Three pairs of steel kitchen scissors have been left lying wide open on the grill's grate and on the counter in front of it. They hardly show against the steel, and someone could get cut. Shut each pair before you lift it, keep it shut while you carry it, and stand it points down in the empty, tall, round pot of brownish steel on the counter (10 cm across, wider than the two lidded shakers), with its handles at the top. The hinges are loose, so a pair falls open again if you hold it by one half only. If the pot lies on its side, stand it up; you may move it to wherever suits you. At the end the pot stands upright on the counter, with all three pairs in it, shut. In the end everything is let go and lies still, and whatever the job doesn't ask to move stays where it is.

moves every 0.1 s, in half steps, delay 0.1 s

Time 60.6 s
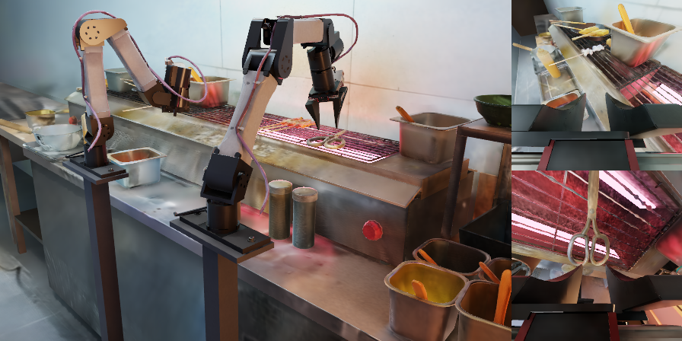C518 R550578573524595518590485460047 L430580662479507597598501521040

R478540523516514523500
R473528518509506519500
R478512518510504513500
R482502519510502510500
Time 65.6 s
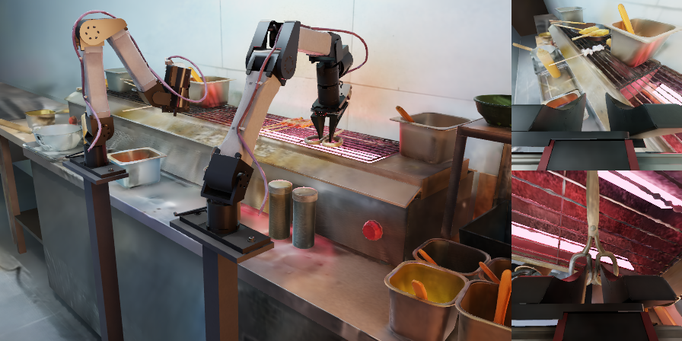C518 R549587576514596526589500454024 L430580662479507597598501521040

R503486506
R501494501
hold
hold
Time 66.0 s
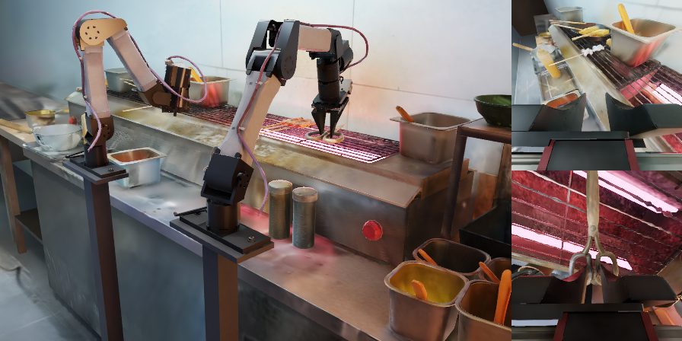C518 R549585577514595528589500454024 L430580662479507597598501521040

hold
R501494501
R501486501
R497466503499496496490
R491450505496492493490
R476442504491480484490
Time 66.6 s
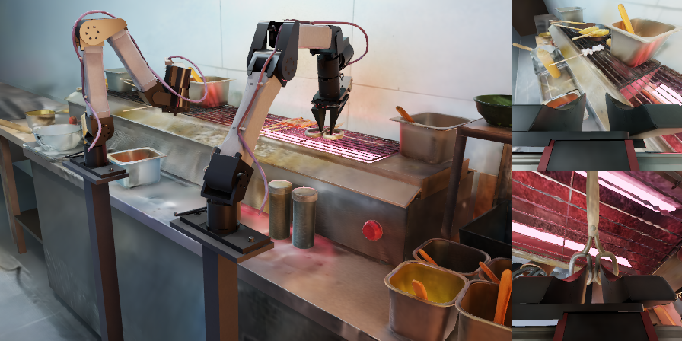C518 R549580576513596526589500454024 L430580662479507597598501521040

R460442507485466476490
R440454507475450468490
R436456505471442461490
R438460498469438458490
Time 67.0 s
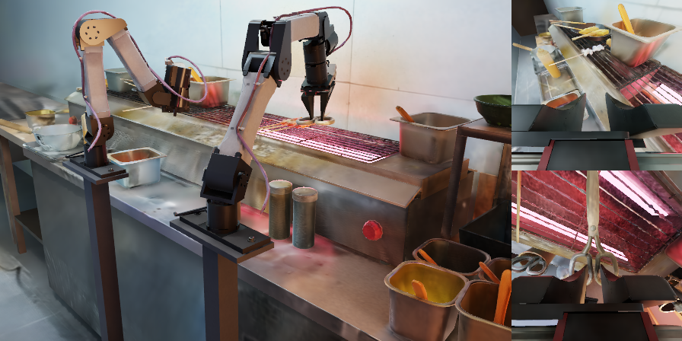C518 R540574578516596521595491470024 L430580662479507597598501521040

R445454491469438455490
R447446484472438455490
R447442479472438455490
R446440472472438455490
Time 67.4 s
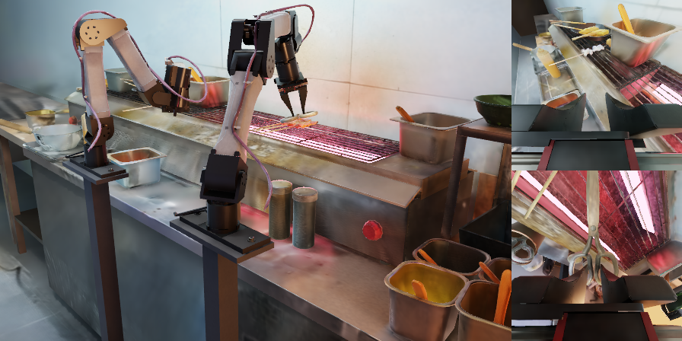C518 R526571580528595513595471508024 L430580662479507597598501521040

R446444472472438455490
R444446470470438457490
R444446470470438457490
R444446470472438455490
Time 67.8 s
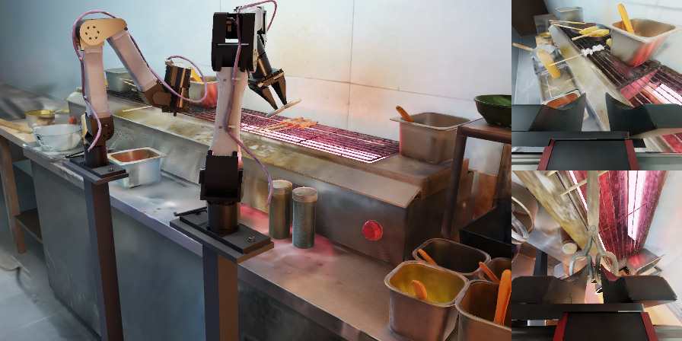C518 R513566579540591511581459542024 L430580662479507597598501521040

R444444470474438455490
R444442470476438454490
R444442470477438456490
R447444470479438454490
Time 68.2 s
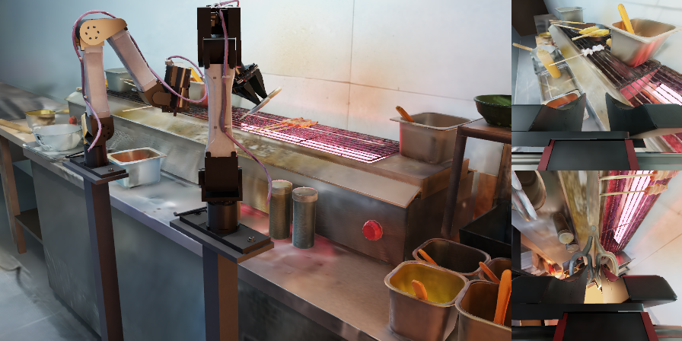C518 R502562577549586515559455567024 L430580662479507597598501521040

R447446470480438453490
R450450473480438450490
R450454479483438450490
R455460482483440447490
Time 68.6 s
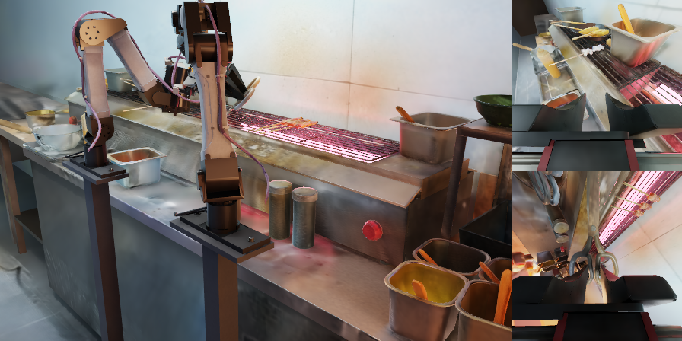C518 R488558573558578525520456588024 L430580662479507597598501521040

R457466483483440444490
R462474486482442440490
R465480489480444439490
R471488492481446436490
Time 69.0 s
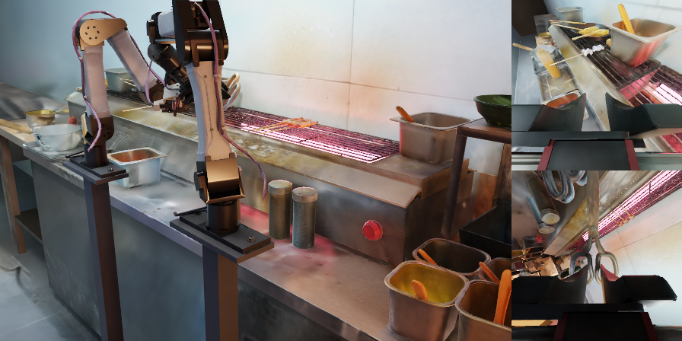C518 R478559572564567537483465592024 L430580662479507597598501521040

R473492495481450433490
R482496495481454433490
R486498497482458434490
R496502498485464440490
